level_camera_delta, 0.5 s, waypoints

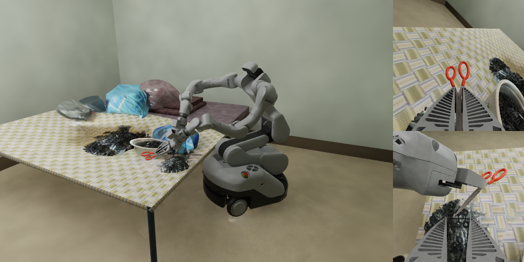R -161 733 1615, -26 81 -52, -90 -1 44, 47. L -255 718 1549, -79 61 8, -30 -49 82, 14. Camera 841, 0 34 94, 100 0 0

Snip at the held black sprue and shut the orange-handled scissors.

R502503501500501499489 L503507498499499499486
